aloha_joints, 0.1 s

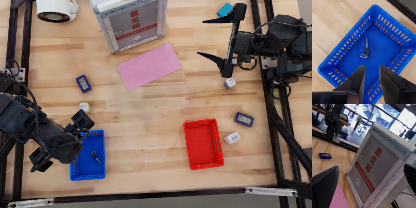R joints -7 35 15 16 6 -29, 56 -173 240, 23 97 -7, 86 -17 49, 76. L joints -36 84 55 -37 5 11, -210 205 116, -31 -27 -91, -66 75 0, 16. Camera -247 -25 848, 21 -1 -98, -6 -100 0
[-0.637, 1.469, 0.959, -0.648, 0.089, 0.187, 0.20, -0.122, 0.619, 0.254, 0.281, 0.109, -0.498, 0.95]

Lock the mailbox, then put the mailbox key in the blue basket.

[-0.632, 1.393, 1.003, -0.771, 0.093, 0.195, 0.21, -0.122, 0.619, 0.254, 0.281, 0.109, -0.498, 0.96]
